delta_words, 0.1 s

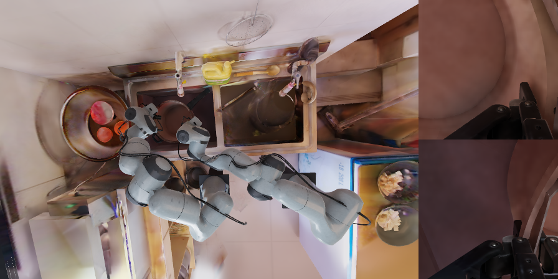R -211 1150 -26, -3 98 18, -100 -5 8, 10. L -483 1172 18, 0 100 -4, -99 1 14, 9. Camera 1314, -8 99 -12, 100 8 0

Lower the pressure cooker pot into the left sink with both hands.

R right 4 down 7 near 1 tipright 1 close 10 L right 10 down 10 near 4 tipnear 1 tipright 1 close 9
